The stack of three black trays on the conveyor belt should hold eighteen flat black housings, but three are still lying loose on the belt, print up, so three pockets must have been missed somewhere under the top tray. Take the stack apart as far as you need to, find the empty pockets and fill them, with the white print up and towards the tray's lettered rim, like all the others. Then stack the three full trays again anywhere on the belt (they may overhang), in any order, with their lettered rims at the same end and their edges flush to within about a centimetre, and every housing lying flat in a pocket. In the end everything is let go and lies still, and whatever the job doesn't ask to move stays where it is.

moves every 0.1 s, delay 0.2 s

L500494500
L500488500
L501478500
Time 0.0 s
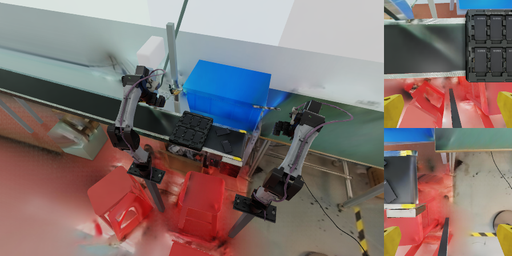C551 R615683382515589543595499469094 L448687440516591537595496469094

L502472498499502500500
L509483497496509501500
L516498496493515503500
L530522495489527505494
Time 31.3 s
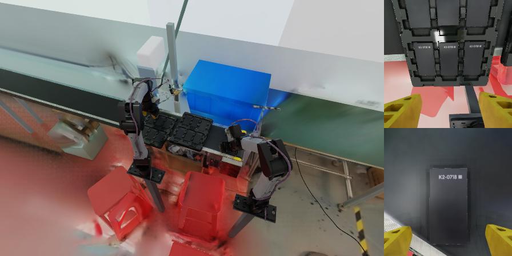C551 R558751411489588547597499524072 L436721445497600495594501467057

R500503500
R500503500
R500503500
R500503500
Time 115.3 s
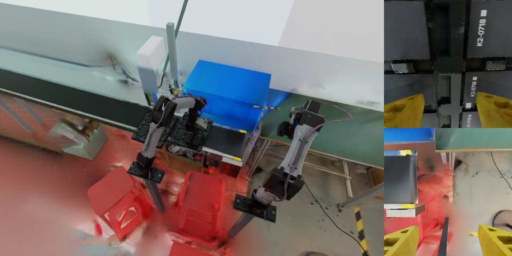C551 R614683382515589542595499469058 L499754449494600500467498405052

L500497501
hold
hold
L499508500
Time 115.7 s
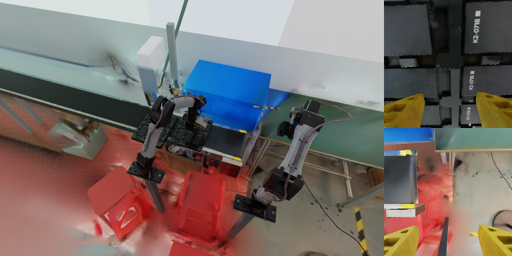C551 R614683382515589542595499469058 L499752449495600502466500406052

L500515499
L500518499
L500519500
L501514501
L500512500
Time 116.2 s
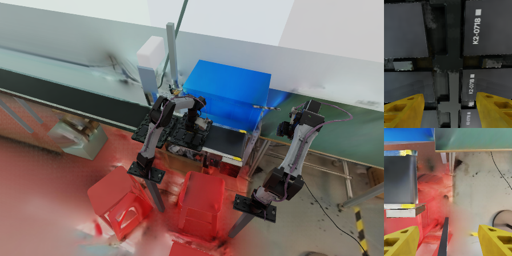C551 R614683382515589542595499469058 L499754449495600502466500406052

L500510499
L499510498
L499510498
L499510498
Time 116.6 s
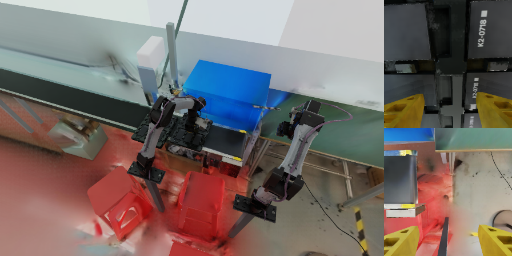C551 R614683382515589542595499469058 L499755449496600503466502406052

L499510498
L498510498
L498510498
L498510498
L498509498
L498509497
L498509497
L498509498
L499509498
L499508498
L499508498
L499509498
L499509498
L499509498
L499508498
L499508498
L499507498
L499506498
L499506498
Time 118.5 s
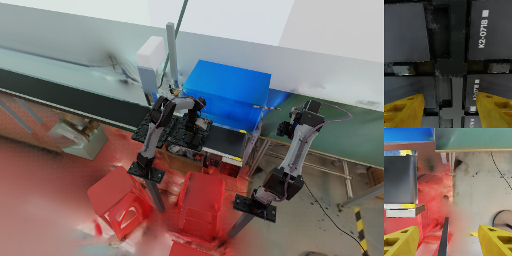C551 R614683382515589542595499469058 L499756449496600503466501406052

L499505499
L499504499
L499504499
L499504499
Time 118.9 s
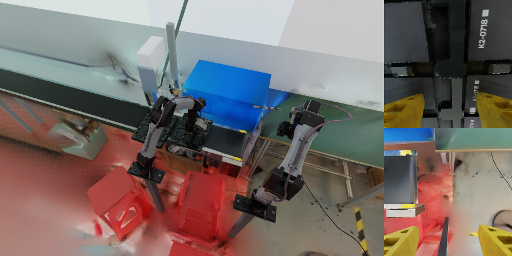C551 R614683382515589542595499469058 L499756449496600502466501406052

L499505499
L500507499
L499507499
L500506499
L500504499
L500503500
L500503500
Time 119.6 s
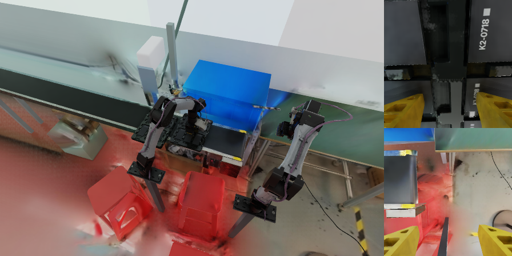C551 R614683382515589542595499469058 L499758449495600502466500406052

L500503500
L500503500
L500503500
L500503500
L500503499
L500503500
L500503500
L500503500
L500503500
L500503500
L500502500
L500502500
L500502500
L500502500
L500502500
L500502499
L500499500
L500495500
L500495500500500500460
L500495500500500500460
L499496498499500500468
L499496498500500500478
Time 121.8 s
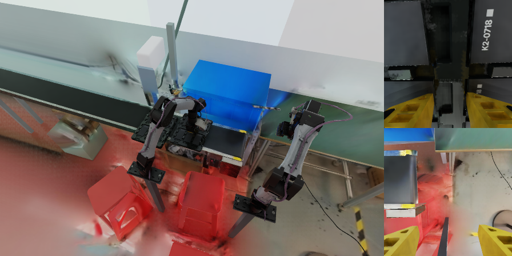C551 R614683382515589542595499469058 L499758449496600502466501406028

L499496498500500500478
L499496498499500500478
L499489498
L499481498
L497466498
L496451497
L485443495
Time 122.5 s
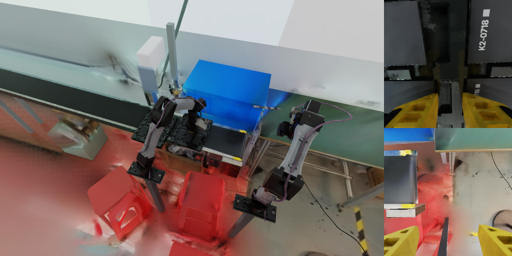C551 R614683382515589542595499469058 L499757449495600502466500406024

L475440492
L454447490
L437453491503499497490
L425464494503499498490
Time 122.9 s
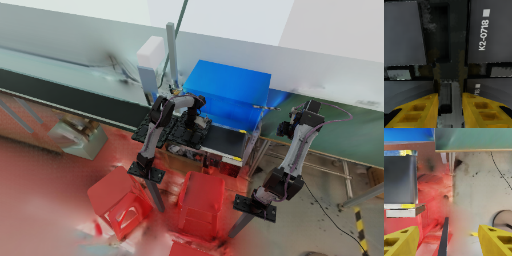C551 R614683382515589542595499469058 L496750447493600499465497406024

L424472498503501498490
L427477505504503497490
L429478509506504497490
L430479514507505497490
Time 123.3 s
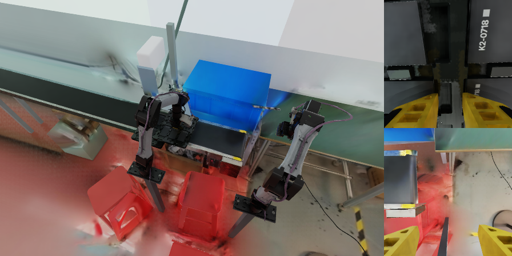C551 R614683382515589542595499469058 L471744445492600496470494405024

L432479517507505497490
L442485520507506498490
L451491520506506498490
L470499516505507499490
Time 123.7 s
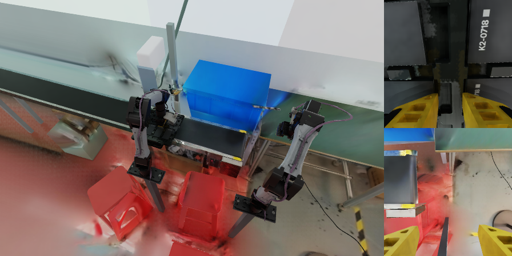C551 R614683382515589542595499469058 L448744450494600496472495404024

L482506512504506499490
L493506508504505500490
L496504504504503500490
L497497503503501500490
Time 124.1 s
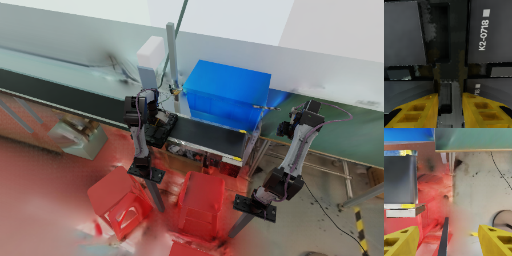C551 R614683382515589542595499469058 L438748455495600498468497405024

L497493503503501500490
L497490503
L497490502
L497490502
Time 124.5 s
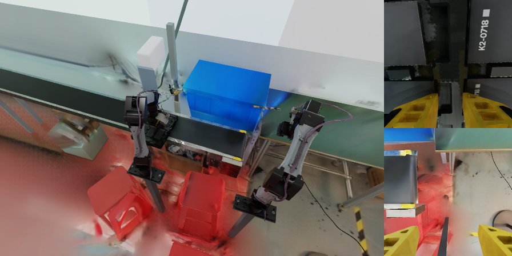C551 R614683382515589542595499469058 L438750455495600499467498406024

L497489501
L497489500
L497489500
L497489500
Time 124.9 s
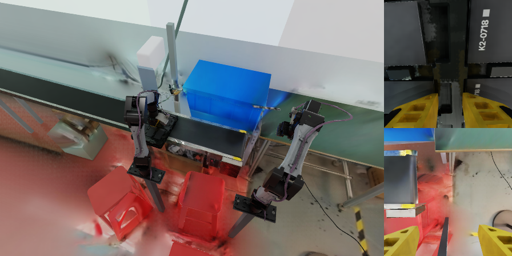C551 R614683382515589542595499469058 L438750455495600500466498406024

L497489500
L497489500
L497489500
L497490500
L498490501
L499490501
L500490501
L500490501
